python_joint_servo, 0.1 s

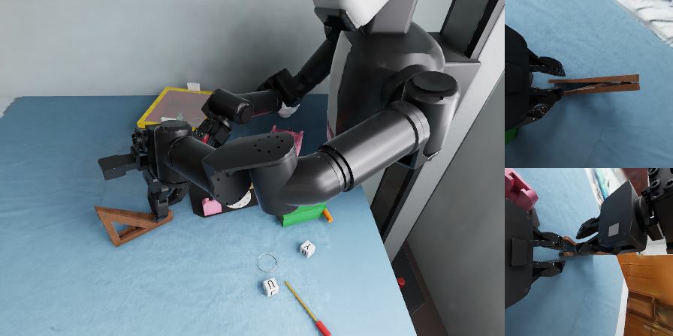R joints -35 -14 44 -96 -33 49 -1, 564 102 32, 60 60 -53, 71 -71 0, 21. L joints 93 148 83 -78 160 7 76, 569 161 43, 19 12 -97, 53 -85 0, 24. Camera 315 703 724, -1 -73 -68, -100 1 0
right.servo_j([-0.615, -0.238, 0.763, -1.672, -0.573, 0.854, -0.025])
right.gripper.move(0.021)
left.servo_j([1.630, 2.574, 1.454, -1.357, 2.801, 0.121, 1.319])
left.gripper.move(0.024)

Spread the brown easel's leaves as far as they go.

right.servo_j([-0.625, -0.226, 0.770, -1.640, -0.564, 0.835, -0.016])
left.servo_j([1.641, 2.582, 1.453, -1.344, 2.799, 0.106, 1.314])
left.gripper.move(0.022)
